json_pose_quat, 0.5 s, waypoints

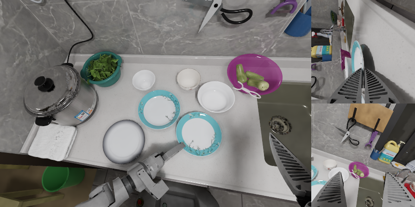R 455 -242 369, 92 -8 -37, 6 -93 35, 118. L 457 4 43, 65 -65 -38, -26 29 -92, 4. Camera 357 1 694, 39 20 -90, 16 -98 -15
{"right": {"position": [0.455, -0.242, 0.369], "rotation": [0.131, 0.819, 0.127, 0.544], "gripper": 0.118}, "left": {"position": [0.457, 0.004, 0.043], "rotation": [0.218, -0.310, 0.772, -0.510], "gripper": 0.004}}

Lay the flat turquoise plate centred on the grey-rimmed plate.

{"left": {"position": [0.455, 0.005, 0.064], "rotation": [0.214, -0.318, 0.766, -0.516], "gripper": 0.000}}
